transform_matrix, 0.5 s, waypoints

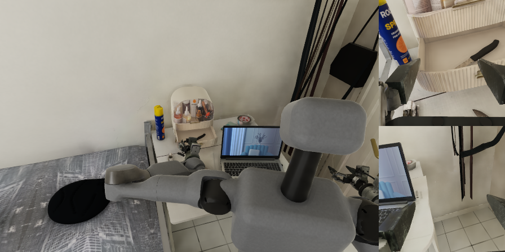R 416 -338 215, 92 25 -29, 25 -97 -3, 88. L 505 412 160, 91 29 -29, 25 -95 -19, 71. Camera -441 213 1046, 77 16 -62, 20 -98 0
right matrix: 0.292 0.251 0.923 0.416 0.046 -0.967 0.249 -0.338 0.955 -0.031 -0.294 0.215; gripper: 0.088
left matrix: 0.331 0.245 0.911 0.505 -0.102 -0.951 0.293 0.412 0.938 -0.190 -0.290 0.160; gripper: 0.071

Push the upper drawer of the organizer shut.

left matrix: 0.244 0.367 0.898 0.485 0.098 -0.930 0.354 0.366 0.965 0.002 -0.263 0.162
